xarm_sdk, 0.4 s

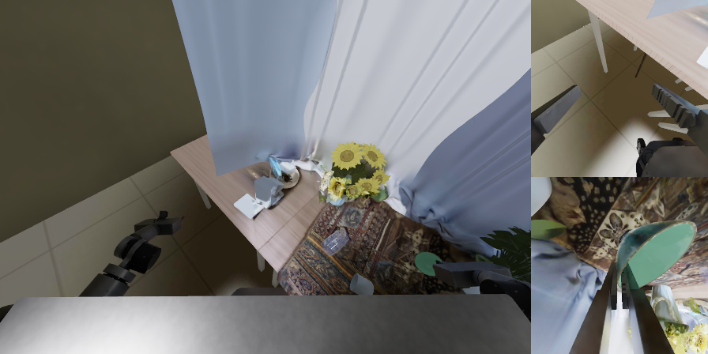R 275 -641 171, 51 -18 -84, 0 98 -20, 4. L 493 424 113, 72 0 -70, 2 -100 2, 78. Base. Camera 81 1 870, 66 -1 -75, -1 -100 0
right.set_servo_cartesian([274.7, -641.0, 171.4, -166.4, 29.7, -173.1])
right.set_gripper_position(42)
left.set_servo_cartesian([493.0, 424.3, 113.4, 178.1, -45.8, 2.6])
left.set_gripper_position(846)
base.move(0.0, 0.0, 0.0)

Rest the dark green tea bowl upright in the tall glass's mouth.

right.set_servo_cartesian([316.7, -627.9, 190.6, -193.4, 31.4, -212.5])
right.set_gripper_position(0)
left.set_servo_cartesian([493.0, 424.3, 113.4, 178.2, -45.8, 2.5])
left.set_gripper_position(844)
